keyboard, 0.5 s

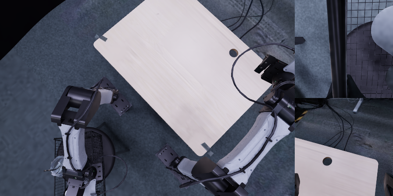R 447 585 217, 40 55 73, 88 1 -48, 97. L -227 874 -200, 8 95 -29, -99 3 -16, 3. Camera 913, 0 99 17, 100 0 0

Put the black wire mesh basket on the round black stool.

L> d3 f23 s6 k1 l1 x3
